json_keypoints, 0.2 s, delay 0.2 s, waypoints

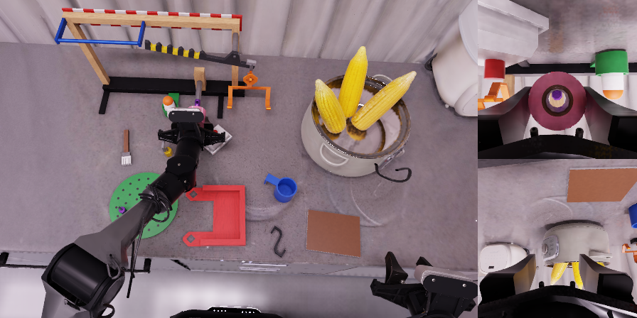R 203 -329 168, 80 -10 -59, 13 99 1, 54. L 555 112 68, 87 1 -50, -1 100 2, 52. Camera 139 0 772, 40 -1 -91, 3 -100 2
{"right": {"points": [106.5, -317.8, 239.0, 197.8, -365.9, 167.5, 207.2, -292.7, 168.4]}, "left": {"points": [450.9, 110.6, 127.0, 555.0, 148.0, 68.1, 555.3, 76.1, 67.0]}}

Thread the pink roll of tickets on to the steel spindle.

{"right": {"points": [106.5, -318.1, 238.9, 197.9, -366.1, 167.4, 207.2, -292.5, 168.3]}, "left": {"points": [451.3, 109.7, 121.6, 555.1, 126.3, 61.7, 555.2, 95.4, 61.2]}}
